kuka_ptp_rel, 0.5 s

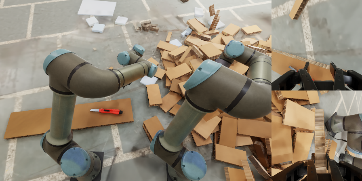R joints 53 -71 91 -66 -90 -90, 392 -390 247, -56 42 -71, -57 42 70, 26. L joints 56 -57 90 -93 -81 -229, 520 119 105, -32 41 -86, 15 -87 -47, 54. Camera -82 3 1031, 52 0 -85, 3 -100 1

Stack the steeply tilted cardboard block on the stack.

R: PTP_REL {A1 6.71, A2 -5.12, A3 12.79, A4 0.12, A5 5.64, A6 9.79}
R: GRIP(0.0)
L: PTP_REL {A1 15.11, A2 -2.17, A3 8.07, A4 -34.10, A5 -4.81, A6 48.56}
L: GRIP(53.9)
